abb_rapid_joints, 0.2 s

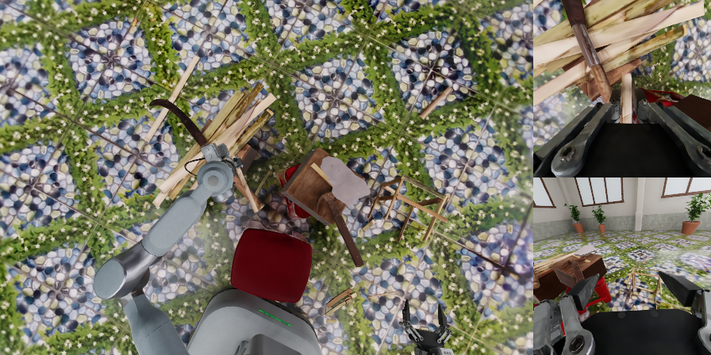R joints -100 61 70 135 41 -33 -24, 419 -316 542, 92 29 -28, 30 -95 0, 101. L joints 3 -28 25 -83 -152 22 -80, 565 434 396, 27 7 -96, 75 -64 16, 17. Camera 509 282 1317, 6 2 -100, 44 -90 1
T_ROB_R: MoveAbsJ [-100.0,60.8,70.4,134.9,41.1,-33.5,-24.2], vmax, fine, tool0;
T_ROB_R: g_MoveTo 101.4;
T_ROB_L: MoveAbsJ [3.2,-28.3,25.3,-83.1,-152.5,21.8,-79.6], vmax, fine, tool0;
T_ROB_L: g_MoveTo 16.8;

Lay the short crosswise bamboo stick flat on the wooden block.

T_ROB_L: MoveAbsJ [1.8,-31.6,25.7,-83.2,-151.8,22.4,-80.2], vmax, fine, tool0;
T_ROB_L: g_MoveTo 2.0;
